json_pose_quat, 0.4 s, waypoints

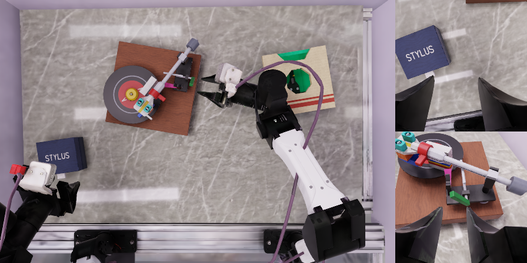R 480 -10 149, 29 94 -20, 96 -29 0, 34. L 232 342 203, 62 -12 -77, -21 -98 -2, 61. Camera 359 1 856, 0 1 -100, 0 -100 -1
{"right": {"position": [0.480, -0.010, 0.149], "rotation": [0.376, -0.624, -0.461, -0.507], "gripper": 0.034}, "left": {"position": [0.232, 0.342, 0.203], "rotation": [0.025, 0.936, -0.103, 0.336], "gripper": 0.061}}

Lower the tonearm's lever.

{"left": {"position": [0.218, 0.345, 0.193], "rotation": [0.037, 0.936, -0.098, 0.335], "gripper": 0.062}}
